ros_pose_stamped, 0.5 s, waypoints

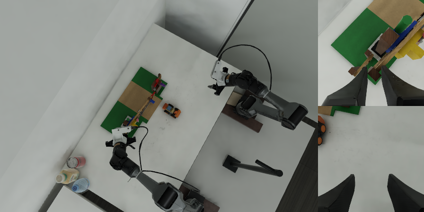R 223 -299 159, 47 7 -88, 15 -99 0, 46. L 487 163 137, 31 -39 -87, -78 -63 1, 19. Camera 291 131 1440, 8 -14 -99, -86 -50 0
right_pose: {position: {x: 0.2233, y: -0.2994, z: 0.1592}, orientation: {x: -0.967, y: -0.073, z: -0.245, w: 0.018}}
right_gripper: {position: 0.0461}
left_pose: {position: {x: 0.4872, y: 0.1634, z: 0.1369}, orientation: {x: 0.872, y: -0.415, z: 0.233, w: 0.115}}
left_gripper: {position: 0.0194}

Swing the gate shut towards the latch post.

right_pose: {position: {x: 0.2232, y: -0.2992, z: 0.1596}, orientation: {x: -0.967, y: -0.074, z: -0.244, w: 0.014}}
right_gripper: {position: 0.0463}
left_pose: {position: {x: 0.4817, y: 0.1648, z: 0.1389}, orientation: {x: 0.869, y: -0.421, z: 0.234, w: 0.112}}
left_gripper: {position: 0.0179}
